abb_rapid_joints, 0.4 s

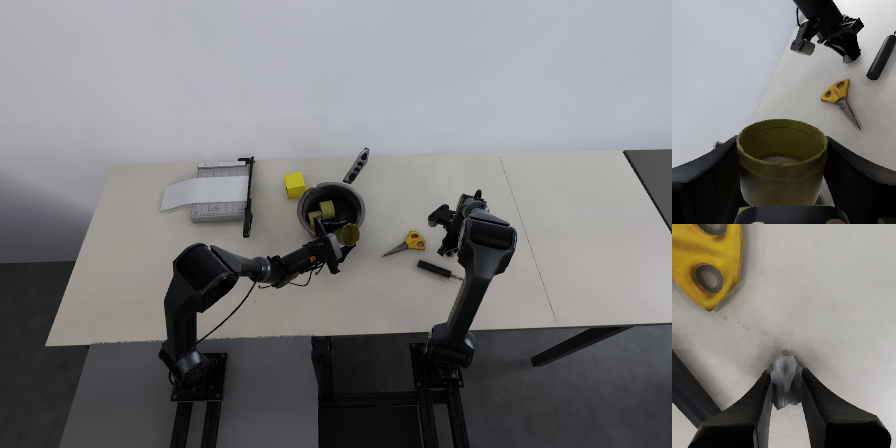R joints -16 118 -67 2 47 -59, 331 -414 18, -6 3 -100, 63 -78 -6, 22. L joints -45 113 -45 11 -50 42, 320 -87 153, 55 -80 -24, -66 -25 -71, 61. Camera -191 -31 1031, 53 -3 -85, -5 -100 0
T_ROB_R: MoveAbsJ [-16.0,117.8,-67.2,2.2,47.4,-59.4], vmax, fine, tool0;
T_ROB_R: g_MoveTo 22.2;
T_ROB_L: MoveAbsJ [-44.9,112.6,-45.3,10.8,-50.4,42.1], vmax, fine, tool0;
T_ROB_L: g_MoveTo 61.0;

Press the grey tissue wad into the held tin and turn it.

T_ROB_R: MoveAbsJ [-16.7,117.7,-67.3,1.8,45.5,-59.4], vmax, fine, tool0;
T_ROB_R: g_MoveTo 44.0;
T_ROB_L: g_MoveTo 20.8;
